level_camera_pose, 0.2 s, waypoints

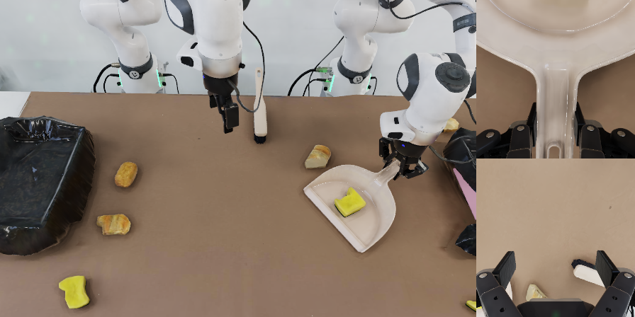R -30 650 600, -1 100 0, -40 0 92, 88. L 438 810 561, 1 100 1, -60 -1 80, 36. Camera 880, 1 80 60, 100 -2 0
R493662400499600500460500592088 L610702390501600501440499580036

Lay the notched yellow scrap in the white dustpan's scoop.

R493663400500600500461499592088 L610705389500600501442499581000
